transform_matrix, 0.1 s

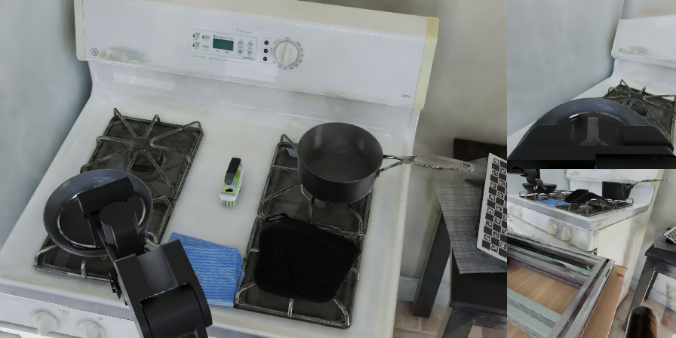R 450 356 83, 76 64 -14, 64 -77 0, 12. Camera -349 -123 1141, 67 15 -73, 22 -98 0
matrix: 0.106 0.644 0.758 0.450 0.088 -0.765 0.637 0.356 0.990 -0.001 -0.138 0.083; gripper: 0.012

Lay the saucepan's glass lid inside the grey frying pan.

matrix: 0.108 0.643 0.758 0.451 0.090 -0.766 0.637 0.356 0.990 -0.001 -0.141 0.083; gripper: 0.000
